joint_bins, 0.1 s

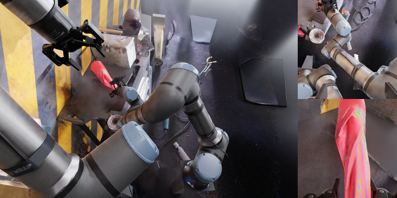R joints -35 -126 -112 16 74 13, 579 222 965, 63 43 -64, 57 -82 0, 45. L joints -51 -72 -48 -157 71 28, 241 163 1530, 11 -33 -94, 19 -92 34, 87. Camera -126 5 1850, 57 -2 -82, -6 -100 -2

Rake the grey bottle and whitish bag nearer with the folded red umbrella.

128 128 128 128 128 128 18 128 128 128 128 128 128 253
